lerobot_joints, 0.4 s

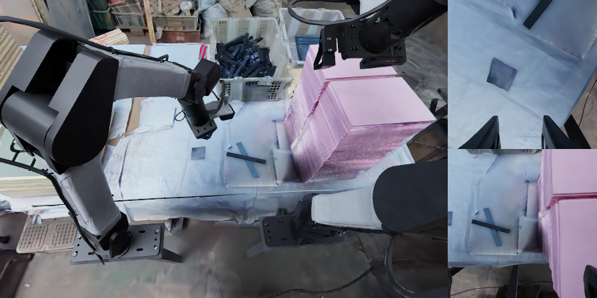R joints -13 77 97 -84 -6 -12, 275 -277 500, 45 0 -89, -1 -100 0, 98. L joints -34 107 68 -39 4 33, 307 11 227, 13 -17 -98, -92 -39 -6, 33. Camera -74 0 768, 50 -7 -86, -7 -100 4
{"right_j1.pos": -13.3, "right_j2.pos": 77.5, "right_j3.pos": 97.3, "right_j4.pos": -83.9, "right_j5.pos": -5.8, "right_j6.pos": -11.5, "right_grip.pos": 100, "left_j1.pos": -33.7, "left_j2.pos": 107.3, "left_j3.pos": 68.3, "left_j4.pos": -39.1, "left_j5.pos": 4.1, "left_j6.pos": 33.1, "left_grip.pos": 34}

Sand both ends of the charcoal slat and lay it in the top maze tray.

{"right_j1.pos": -13.3, "right_j2.pos": 77.5, "right_j3.pos": 97.3, "right_j4.pos": -83.9, "right_j5.pos": -5.8, "right_j6.pos": -11.5, "right_grip.pos": 100, "left_j1.pos": -38.1, "left_j2.pos": 118.8, "left_j3.pos": 76.4, "left_j4.pos": -36.3, "left_j5.pos": 3.8, "left_j6.pos": 39.9, "left_grip.pos": 33}
